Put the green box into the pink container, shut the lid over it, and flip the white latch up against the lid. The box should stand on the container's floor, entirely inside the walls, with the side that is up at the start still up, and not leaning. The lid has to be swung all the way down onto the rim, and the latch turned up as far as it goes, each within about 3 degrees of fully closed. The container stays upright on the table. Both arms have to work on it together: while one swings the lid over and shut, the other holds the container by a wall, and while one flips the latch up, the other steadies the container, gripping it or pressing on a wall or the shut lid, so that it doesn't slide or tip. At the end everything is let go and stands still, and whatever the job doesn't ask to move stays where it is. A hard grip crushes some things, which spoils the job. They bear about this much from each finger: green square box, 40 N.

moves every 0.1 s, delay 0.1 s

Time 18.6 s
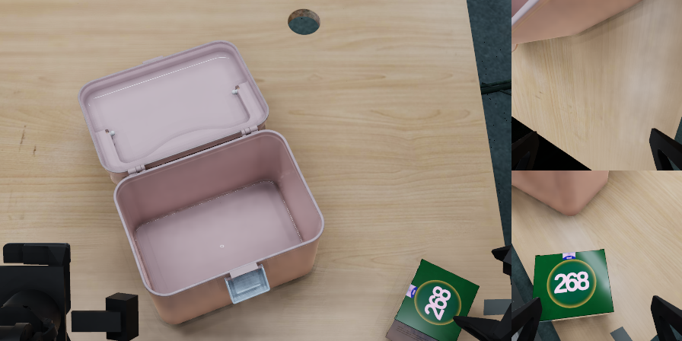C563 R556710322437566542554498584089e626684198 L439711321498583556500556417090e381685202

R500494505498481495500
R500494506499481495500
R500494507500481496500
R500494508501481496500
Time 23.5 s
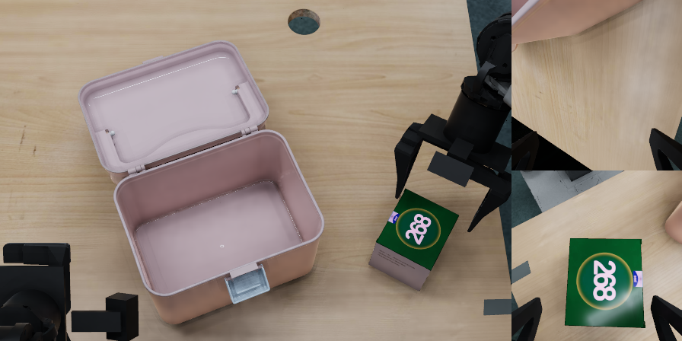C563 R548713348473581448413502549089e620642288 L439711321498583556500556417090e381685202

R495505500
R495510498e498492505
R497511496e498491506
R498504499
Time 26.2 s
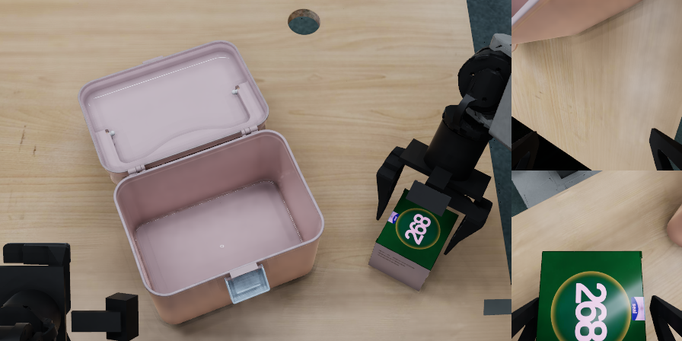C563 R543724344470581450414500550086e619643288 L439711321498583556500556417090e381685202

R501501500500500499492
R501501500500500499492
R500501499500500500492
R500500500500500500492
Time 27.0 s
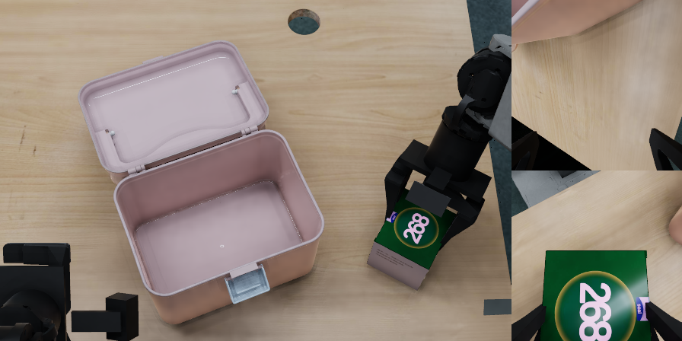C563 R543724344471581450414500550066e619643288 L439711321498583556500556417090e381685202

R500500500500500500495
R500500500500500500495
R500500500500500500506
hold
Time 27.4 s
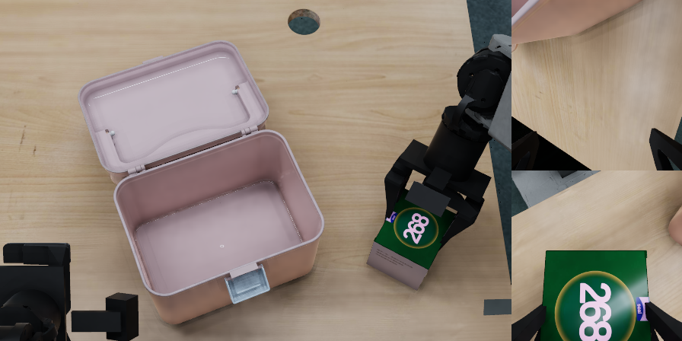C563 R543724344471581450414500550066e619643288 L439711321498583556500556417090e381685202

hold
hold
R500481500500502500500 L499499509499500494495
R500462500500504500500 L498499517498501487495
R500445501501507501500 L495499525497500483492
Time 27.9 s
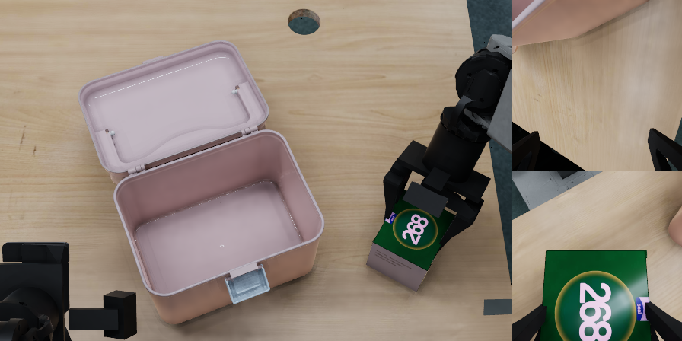C563 R543722342471581449414502551066e620642288 L439711323503583555502555417086e382686203

R504436507502510501500 L496500526497501481492
R504436506502511500500 L497499528497501480492
R502441503501510500500 L496499529497500481492
R491451501500510500500 L497499528497500481492
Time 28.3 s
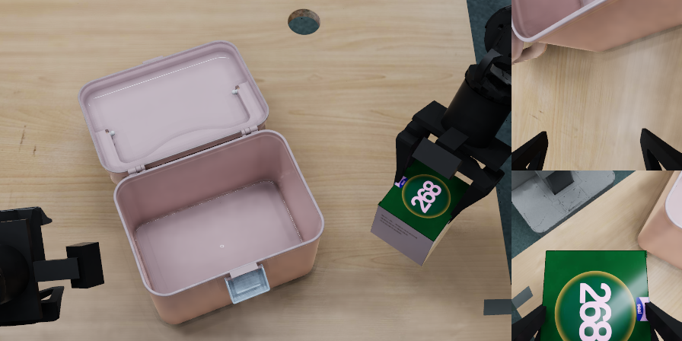C563 R542699344465582454422501562066e627633286 L437711333526582551515549414073e388691206

R483458502500510500500 L497498528497501480492
R470469503501511501500 L497497528497501480492
R460476504501511501500 L496498529496501481492
R450487504500511501500 L497497530497501480492
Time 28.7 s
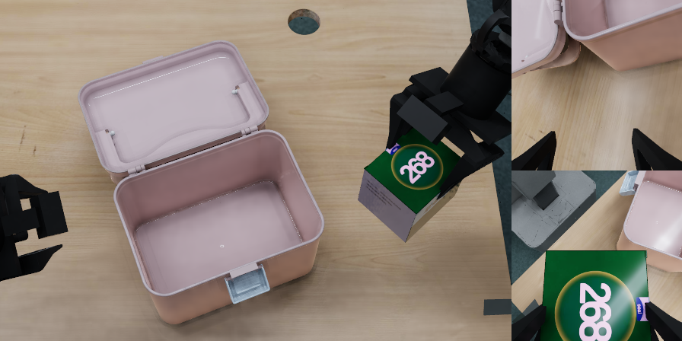C563 R535685345459582461433502574066e628628286 L435710344548574547526539412059e394695214

R441494504500510501500 L496496531497500480492
R437496503500510501500 L496496530497500480492
R436497502500511501500 L497496529497501480492
R438497502500511501500 L496495530497501481492
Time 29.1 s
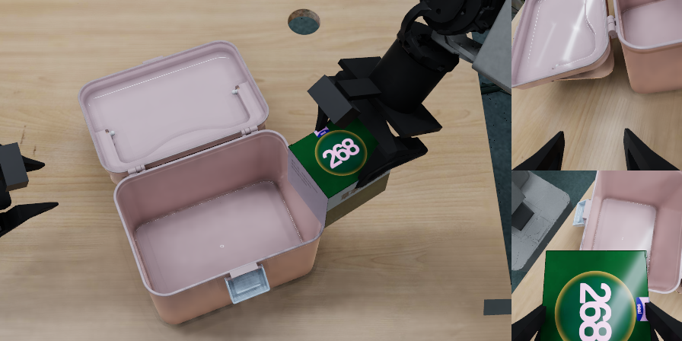C563 R514683347453583469447501585066e620629293 L434709354568560543534527410046e401697225

R441499502500510501500 L496496530497501481492
R452507499499508501500 L496495530498501480492
R461513498499506501500e477521507 L496495530497500480492
R478518497499504501500e486521501 L497496528497500482492
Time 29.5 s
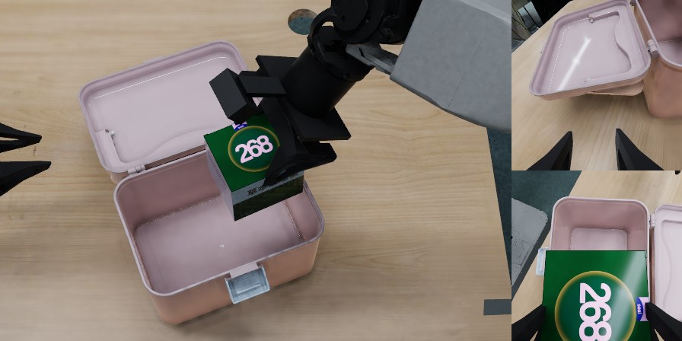C563 R492683348449582476458500591066e610633299 L431708365582541540538513408033e407697237

R490522498 L498495527498501483492
R499514499 L498495521499501486492
R501506501 L499496516499500490492
R501498502 L500497508499500495492e498495509
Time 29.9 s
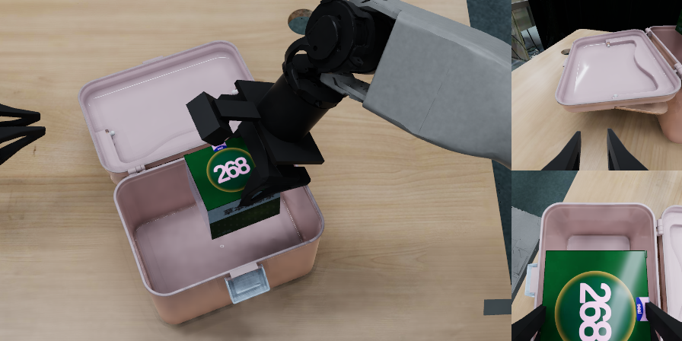C563 R488691346448582476461502592066e606639299 L430707374589524538539502408019e411695249

R500495503 L501498503500500498493e496497503
R500497502 L500500500500500500494
L498500500500500501495
L498500500500500501495
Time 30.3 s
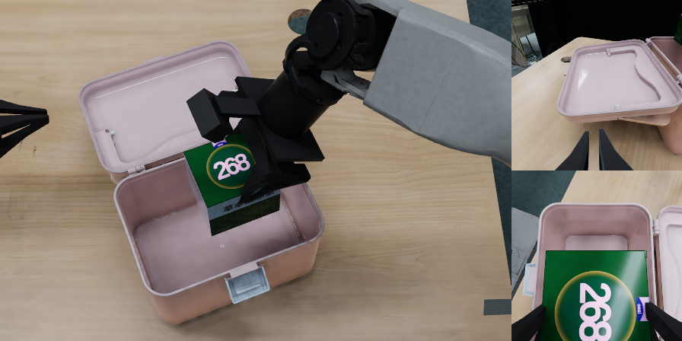C563 R488690347448582477461501592066e606639299 L431706375590521537538500408006e412695251

hold
hold
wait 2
R495515498
R489529495500501500500
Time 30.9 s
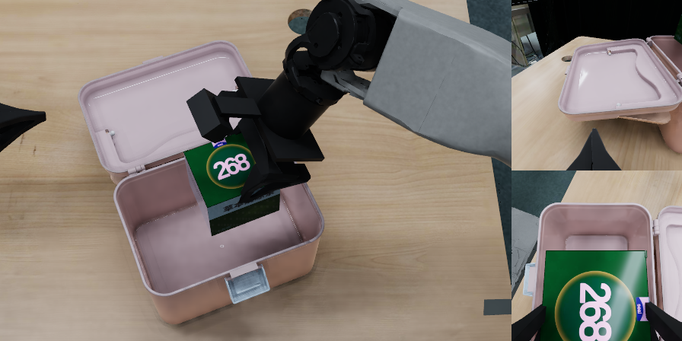C563 R488690347447582477461500592066e606640298 L431706375590521537538501408000e411694251

R487539493
R485547487
R489545488
R493539495
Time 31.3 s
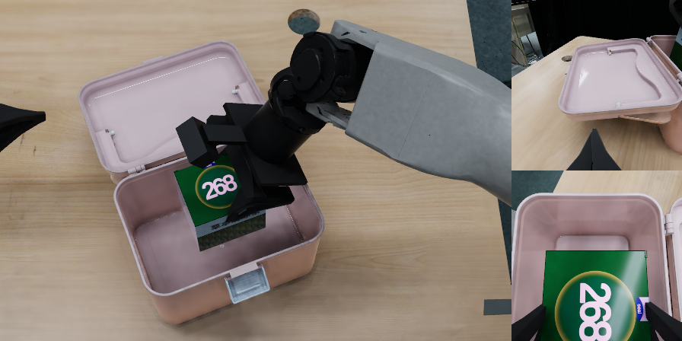C563 R484704345447582479462500593066e603645298 L431706375590521537538501408000e411694251

R497533498e492521494
R499528501e492519494
R498523499
R498522496
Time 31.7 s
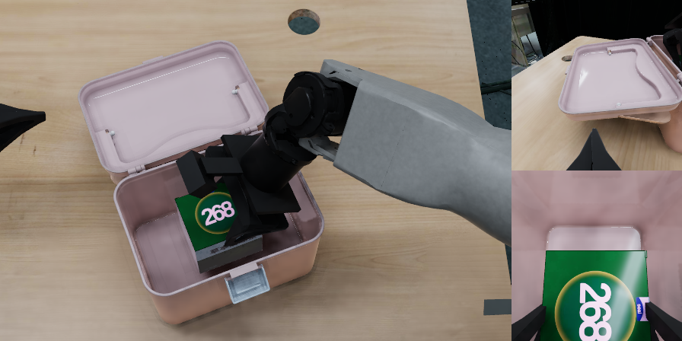C563 R484717345447582478462500593066e600653295 L431706375590521538538501408000e411694251

R498518498
R498515498
R498508499500501500518
R499504499500501499518
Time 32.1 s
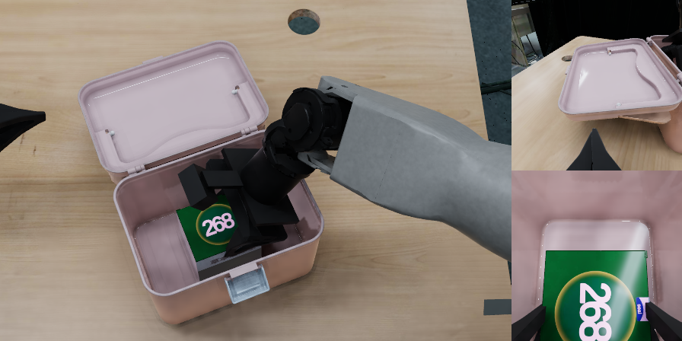C563 R483723344447582478462500593069e598655295 L431706375590521538538501408000e411694251

R499502498499500499512
R499502498
R499502498
R500502498
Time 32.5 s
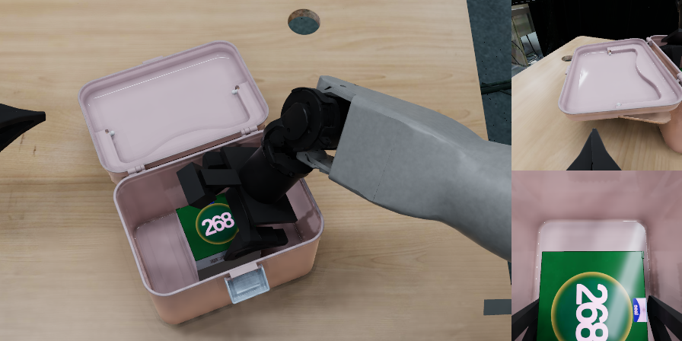C563 R483723345447582479463500593082e598655295 L431706375590521538538501408000e411694251

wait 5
R499485503 L503515503
R498470505 L506531506
R499455505 L510542509
R499441505 L515542509499501499500
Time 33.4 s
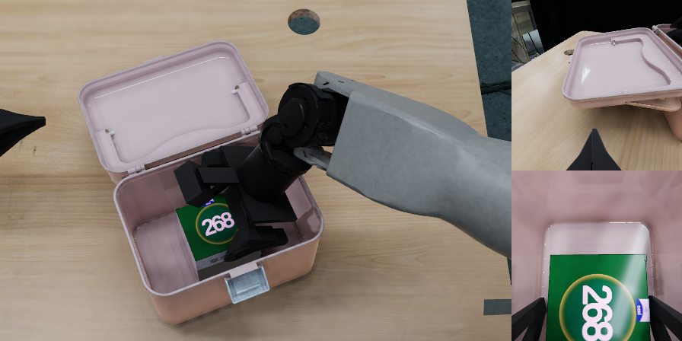C563 R483719344448582477463503593082e599654295 L430713377590522538539502408000e412694252

R510449499502500502493 L521531511
R520462492501501502493e527490491 L523521513
R536482481499501502474e538499478 L527509513
R546500470498501502479 L530501513
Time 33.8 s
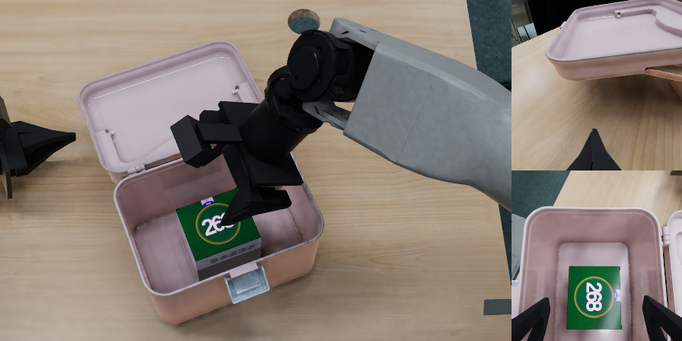C563 R484697344445581479463498593070e605647295 L436727380590522538539500408000e417693258

R546514467497500501472 L527499510e509499507
R541516473498501501484 L522498507e506499506
R522519484499501501485 L511498504
R509524491500500501494 L502498502
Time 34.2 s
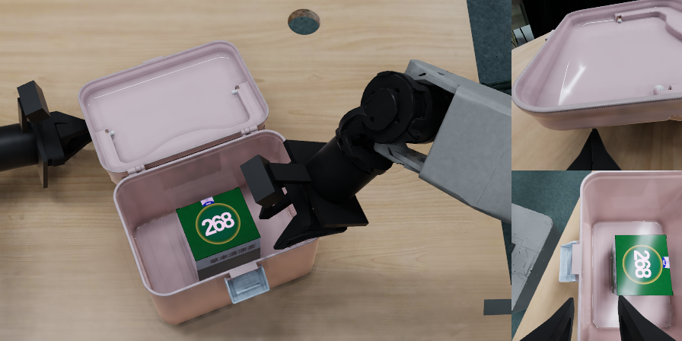C563 R501702334444579477463501593035e619648285 L447727384590522536537501407000e421693260

R499523494500499501492 L501498501
R496521496500500501495
R498514498500500500472e496511496
R499506499500500500475
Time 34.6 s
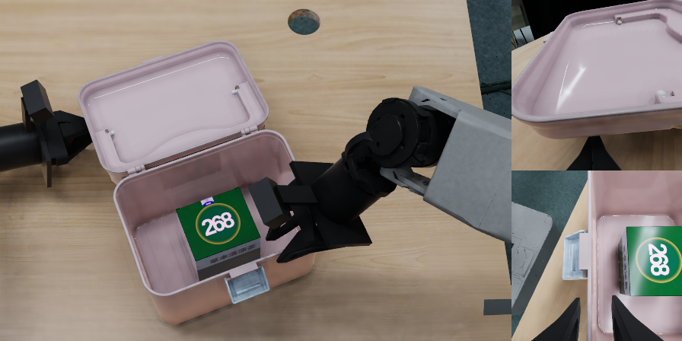C563 R501709332443579477463500593019e620651283 L447727384590522537537501407000e421693260

R499502498500500500489
hold
hold
hold
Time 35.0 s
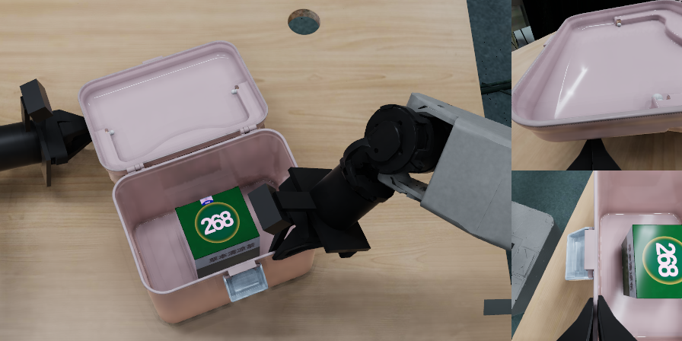C563 R501710331443579476463501593004e620653282 L447727384590522537537501407000e421693260

hold
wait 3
L499490502
L498479505
L497466509
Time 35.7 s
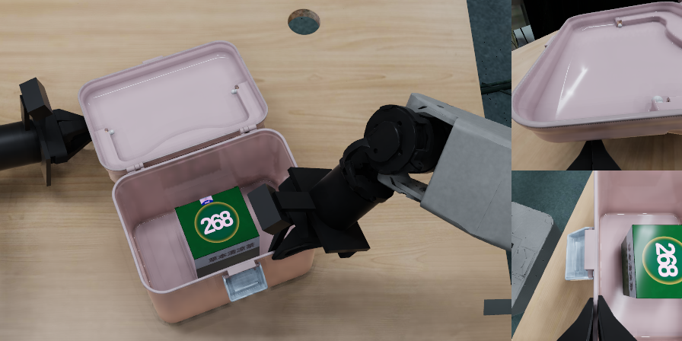C563 R501710331443579477463501593004e620653282 L447725384590522537538500407000e421693261

L495458511
L496450509501501501500
L497447507
L500448500500500505500
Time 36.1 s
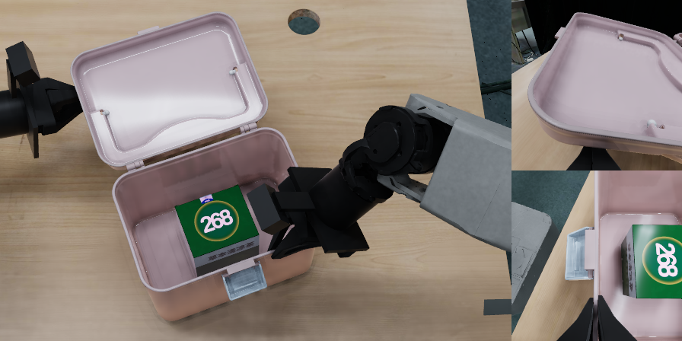C563 R501710331443579478463500593004e620653282 L446711387590523536538499407000e418692261

L503451494499500509500
L507455485498501512500
L510460480497501512500
L514465474497501512500
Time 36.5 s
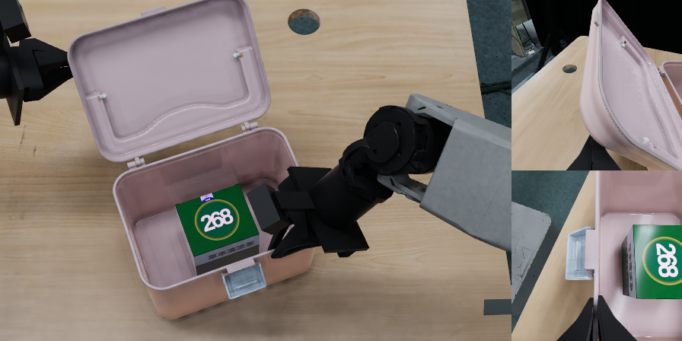C563 R501710331443579478463500593004e620653282 L447691385587535536538500408000e413691259

L516469470497501511500
L520477465497501510500
L524482462498501508500
L527490460497501508500
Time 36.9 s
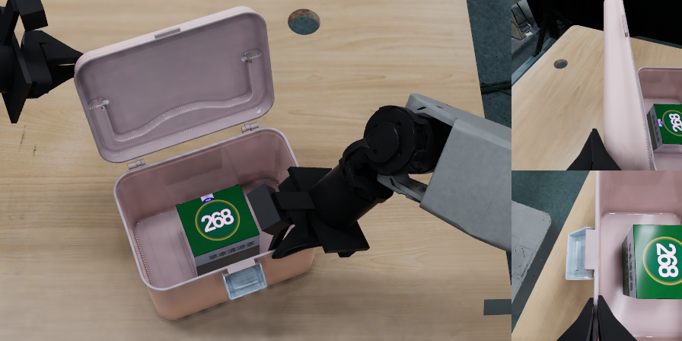C563 R501710331443579478463500593004e620653282 L452679374580548535539501408000e406690254

L528496459497501508500
L526503463497502508500
L523506466497501507500
L517507474498501506500
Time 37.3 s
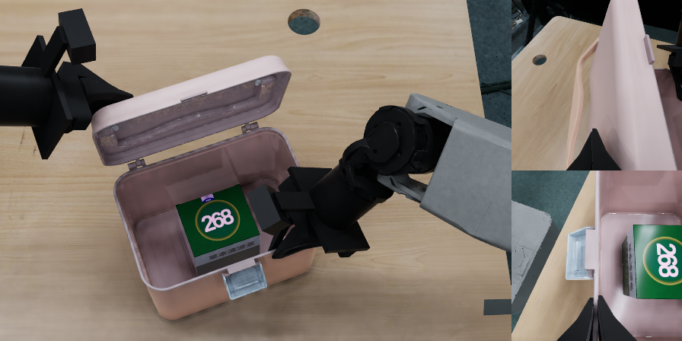C563 R501710331443579478463500593004e620653282 L463676360576557532538501408000e404692247

L513508479498501505500
R500500500500500500531 L506505489e504504494
R500500500500500500531 L501503496e505504497
R500500502500500500524 L500503499
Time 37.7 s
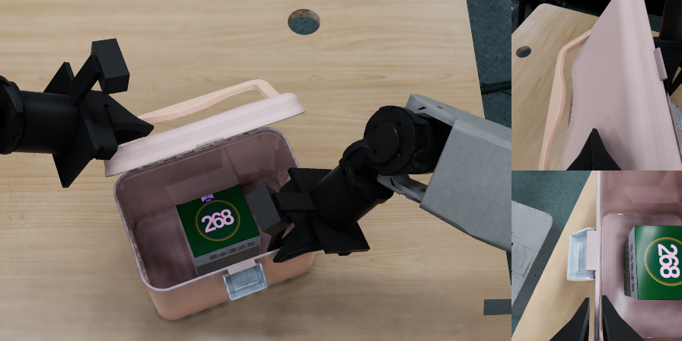C563 R501710331443579477463500593019e620653282 L467678353572562530537501407000e403693244

R500500502501500500506 L502502500
L501502499
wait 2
R503485500
R505471500
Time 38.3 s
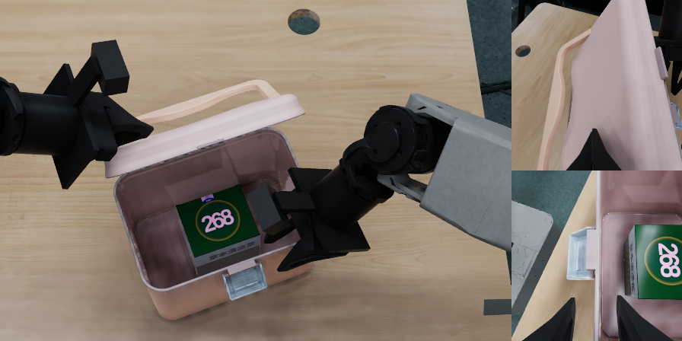C563 R501710331443579477463501593033e620652282 L467678353572562530537501407000e404694244

R507471495505500503493
R511477495511501506493
R515493486514501507484
R516505479515501507489
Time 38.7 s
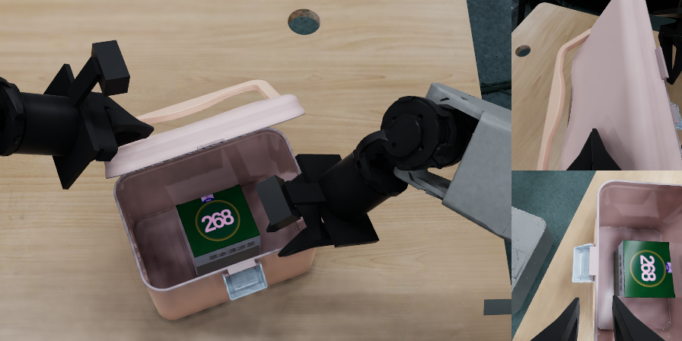C563 R502698330438577485463488592024e626649279 L467678353572562530537501407000e404694244

R515512474515500508486
R513511476516500509492
R511512482517500508490 Le506503499
R509515486516500508500 Le506503499
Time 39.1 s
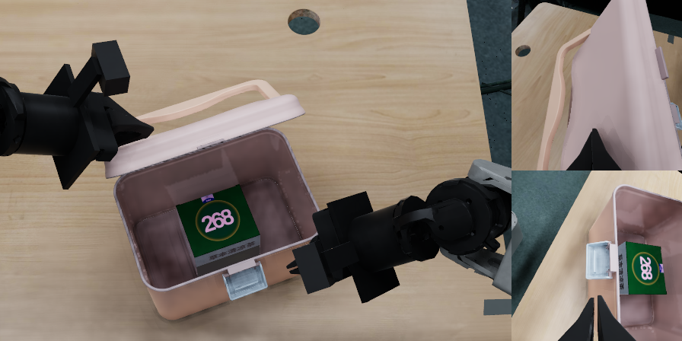C563 R506701323429570504467462586002e636650266 L467678353572563530537501407000e404694244

R504518490516500509500e511511470
R502521493516500509500e506514473
R500526494516500509500
R500525495516500509500
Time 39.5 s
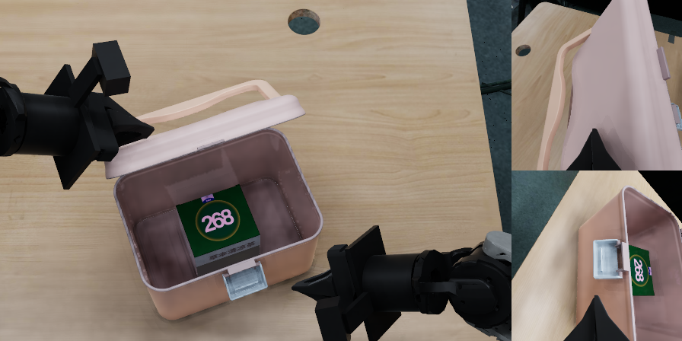C563 R506707321420557519473438574000e640653256 L467679353572562530538501407000e405695244

R501524498516501508500
R501525498516500508500
R499524499516500508500
R497526498515500508500
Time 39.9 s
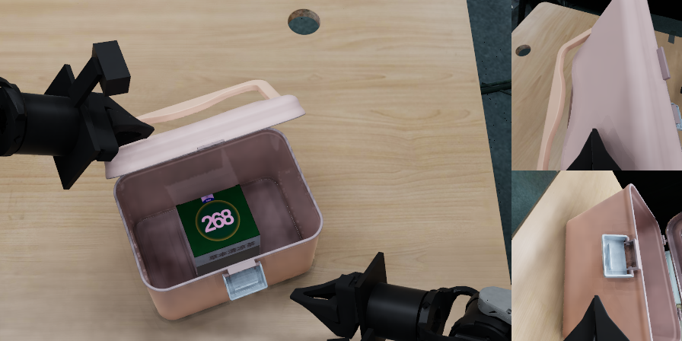C563 R506714322414539532483418555000e640658250 L467679353572562530538501407000e405695244

R485521501513500508500
R475516507511499507500
R473509511508499505500
R474503510505499503500e479521507
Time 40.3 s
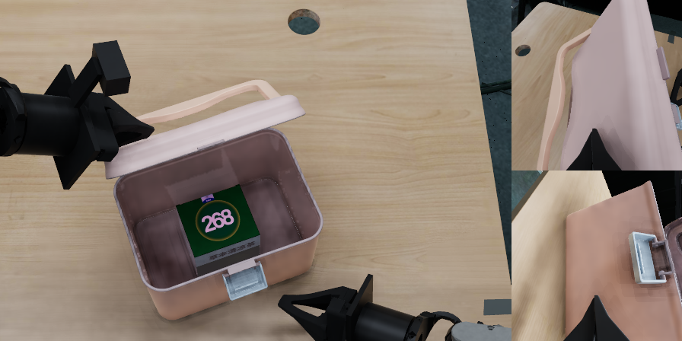C563 R501723323411525538492409540000e635666249 L468679353572562530537501407000e405695244

R486500506e488513501
R495498503
R500502499
R502504498
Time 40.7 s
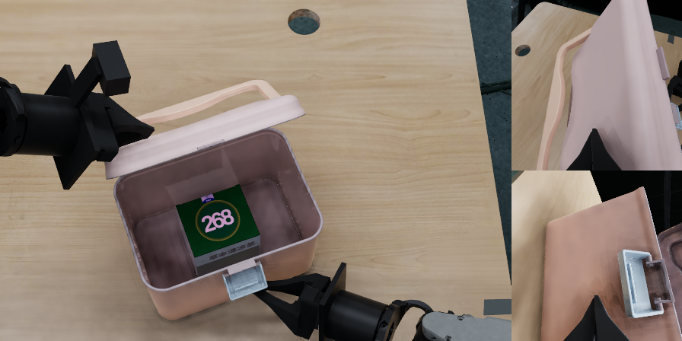C563 R495721326410520538495407536000e630671251 L468679353572562530537501407000e405695244

R502503499
R502501499
hold
hold
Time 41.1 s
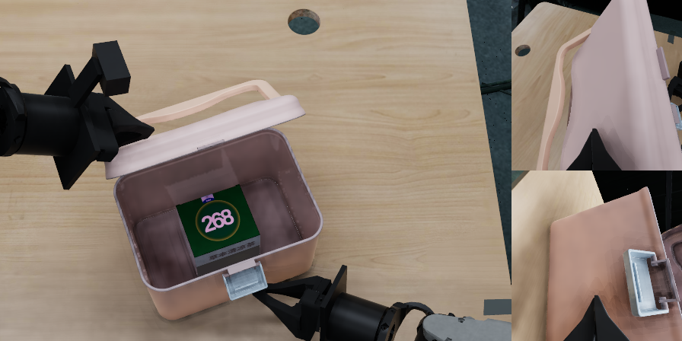C563 R495722326410520538494407536000e630671251 L468679353572562530537501407000e405695244

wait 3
R496501503
R492502506
R490503508
R487501508
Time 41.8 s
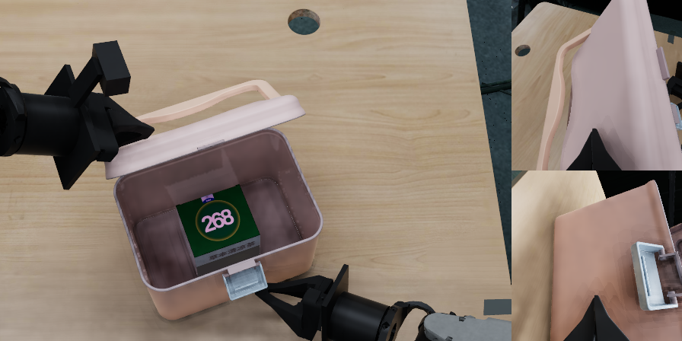C563 R495724326410522538493407537000e630671251 L468679353572562530537501407000e405695243

R491499505 L505506489
R495498503 L509511477
R498497502 L513519468
R499498502 L513523467499500501500
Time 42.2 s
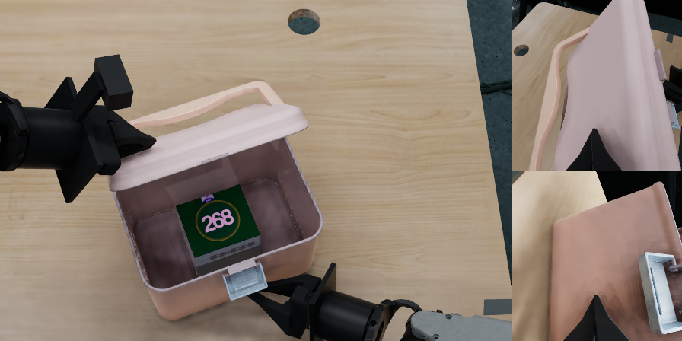C563 R493724327410521538494407537000e627673252 L469680349572562531538502407000e406696239

R499498503 L512527470
R499498503 L511529473499500501500e513513468
R499498503 L509530478e515512471
R499499502 L509529481498500500500
